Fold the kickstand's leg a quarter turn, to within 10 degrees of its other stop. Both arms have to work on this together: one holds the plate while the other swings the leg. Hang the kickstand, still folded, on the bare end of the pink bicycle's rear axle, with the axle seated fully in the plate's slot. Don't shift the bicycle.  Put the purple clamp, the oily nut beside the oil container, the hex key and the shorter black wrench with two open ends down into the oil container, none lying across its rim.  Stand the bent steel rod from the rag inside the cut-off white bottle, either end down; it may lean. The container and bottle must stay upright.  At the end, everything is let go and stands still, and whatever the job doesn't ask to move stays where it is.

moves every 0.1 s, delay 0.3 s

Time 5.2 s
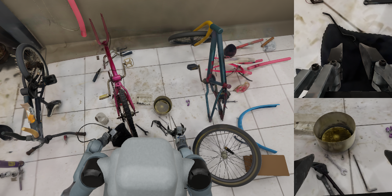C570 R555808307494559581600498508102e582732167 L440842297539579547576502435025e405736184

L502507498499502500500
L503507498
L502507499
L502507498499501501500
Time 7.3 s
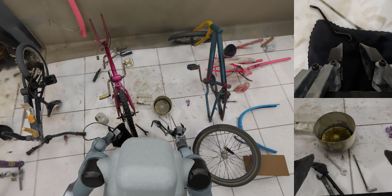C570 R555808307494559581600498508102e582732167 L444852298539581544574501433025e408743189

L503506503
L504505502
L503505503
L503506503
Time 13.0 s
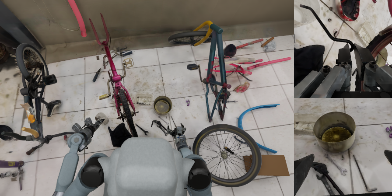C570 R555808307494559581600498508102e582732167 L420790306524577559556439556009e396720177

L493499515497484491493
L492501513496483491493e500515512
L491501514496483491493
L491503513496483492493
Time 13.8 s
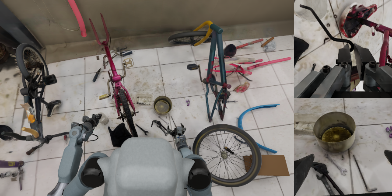C570 R555808307494559581600498508102e582732167 L417791315516580557507441580009e396730187

L495501506499493497493
L494502505499494497493
L494503504499495497493
L493502504499495498493
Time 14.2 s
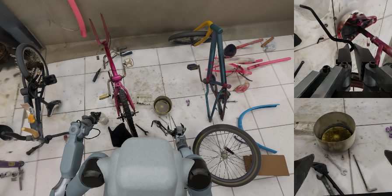C570 R555808307494559581600498508102e582732167 L415791319514581556490444583009e397735191

L494502503498495498493
L495501504499496497493
L495501504499496498493e506509505
L496501502e506507503
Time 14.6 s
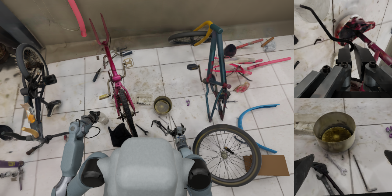C570 R555808307494559581600498508102e582732167 L414792320513582556482447583009e398737193

L499499502
hold
hold
L499514500
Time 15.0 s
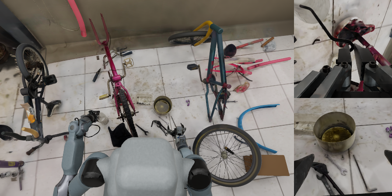C570 R555808307494559581600498508102e582732167 L413793321513582555479448583009e399740194

L499530500
L500529498
L500529498
L499532501
L500526498
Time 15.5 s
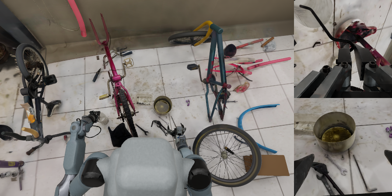C570 R555808307494559581600498508102e582732167 L413801321513582555479448583009e401741194

L499526498
L497531501
L499526498
L499526498
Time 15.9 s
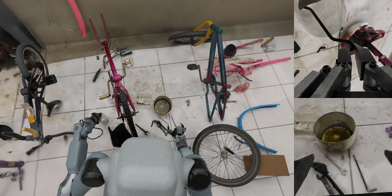C570 R555808307494559581600498508102e582732167 L412811322513582556479447582009e403743194

L498530501
L499525498
L499516498
L499511501
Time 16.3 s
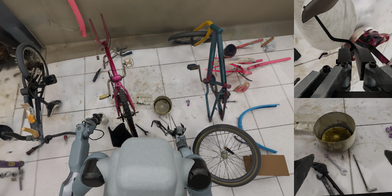C570 R555808307494559581600498508102e582732167 L412822322513582556479447582009e404744195

L499514500
L500513500
L499511500e507505502
L500510500e507505501
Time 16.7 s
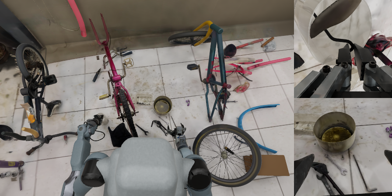C570 R555808307494559581600498508102e582732167 L411828321513582555479448583009e406746196

L499505500500500499514
L499501500501500500508
L499500500501500500505
hold
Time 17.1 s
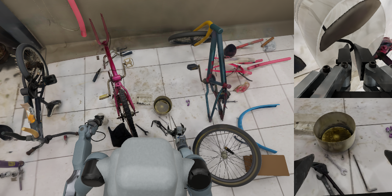C570 R555808307494559581600498508102e582732167 L411832321513582555479448583010e407747197

hold
hold
L500487500
L501475500
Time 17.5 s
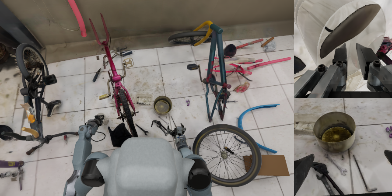C570 R555808307494559581600498508102e582732167 L411832322514582556479447582016e407747197

L502455502
L504444502
L503461503
L502485503
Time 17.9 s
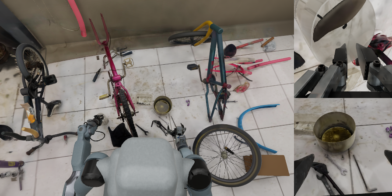C570 R555808307494559581600498508102e582732167 L412824321514582555478449583016e406746195

hold
hold
hold
R496511499495494497486
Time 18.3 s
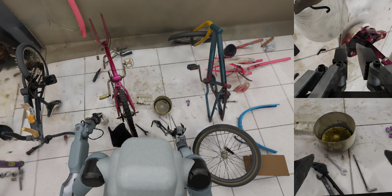C570 R555808307494559581600498508102e584733168 L413814322513582556479447582016e405744194

R491523499490488495486
R489526502489485494477
R489526502490485494484
R489526501490485494478
R489527500489485494485
R489527501489485494477e530513545
